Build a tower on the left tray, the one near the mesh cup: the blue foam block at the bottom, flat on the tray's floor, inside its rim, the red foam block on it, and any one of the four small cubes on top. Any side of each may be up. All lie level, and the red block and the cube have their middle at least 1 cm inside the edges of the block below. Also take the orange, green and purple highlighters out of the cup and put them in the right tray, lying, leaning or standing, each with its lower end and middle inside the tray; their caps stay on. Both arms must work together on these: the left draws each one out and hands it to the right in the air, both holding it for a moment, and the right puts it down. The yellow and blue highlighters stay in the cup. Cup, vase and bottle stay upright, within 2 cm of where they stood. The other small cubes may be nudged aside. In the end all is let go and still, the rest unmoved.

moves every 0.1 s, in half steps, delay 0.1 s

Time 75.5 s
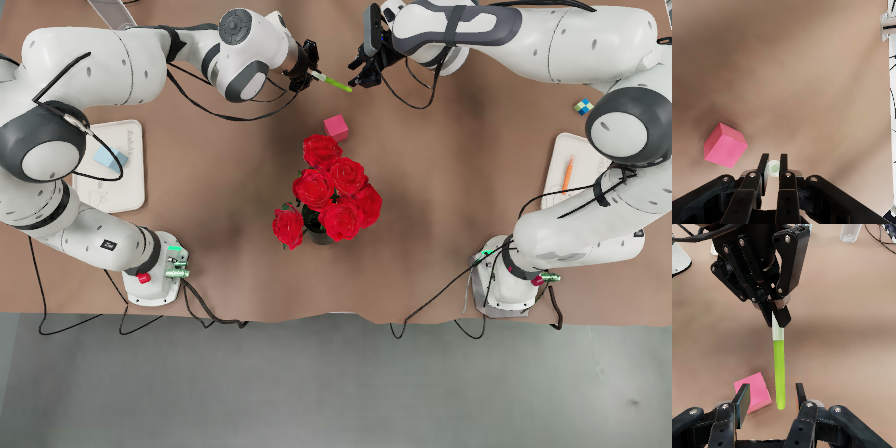C577 R510724408436577500501500600049e616620325 L487725410538587531539454580015e384618321

L496502495
L496502498
hold
hold
hold
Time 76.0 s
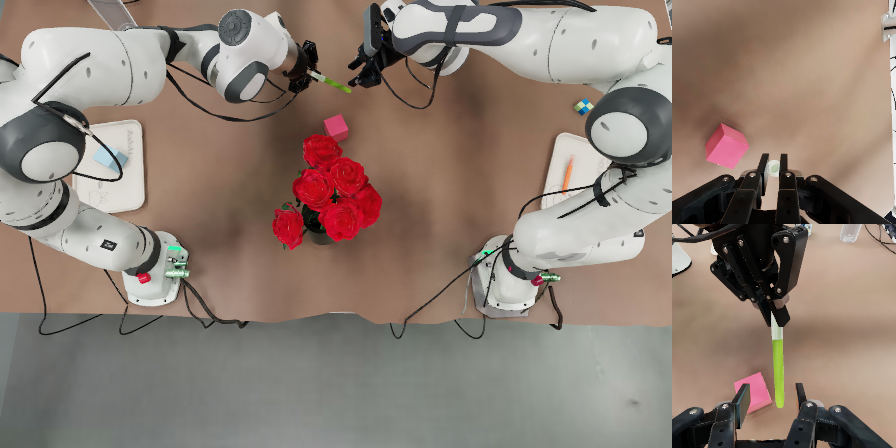C577 R510724408436577500501500600049e615621326 L486725410538587531539454580015e384618320

hold
R486514501
R473530504501500498500
R460544506501500498486
R459550510502500496486
R460546511500502496488
R468538513
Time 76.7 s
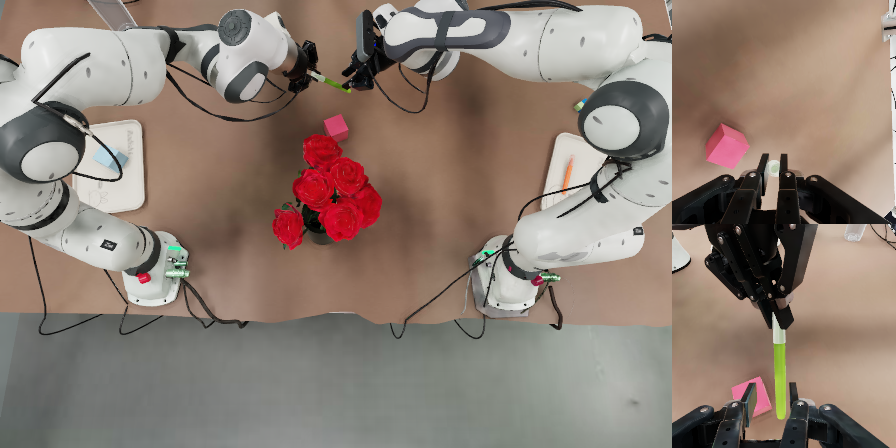C577 R505730408436577500499500600035e614624330 L486725410538587531539454580015e384618320

R476526512
R480520512
R484516512
R485516510
